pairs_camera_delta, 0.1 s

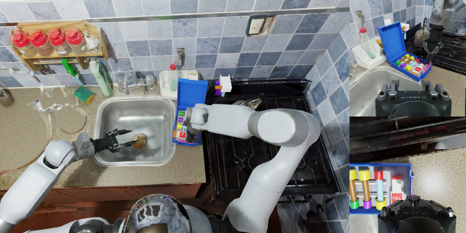R 60 116 1136, -14 41 90, -15 89 -42, 3. L -185 86 1014, 76 -18 62, 49 78 -39, 52. Camera 1143, -2 -43 -90

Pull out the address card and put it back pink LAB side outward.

R: position x=-2 y=+1 z=+4 rotation rx=-0.4 ry=+3.6 rz=-1.7 grip=-3 | L: position x=+0 y=+0 z=+0 rotation rx=+0.0 ry=+0.0 rz=-0.1
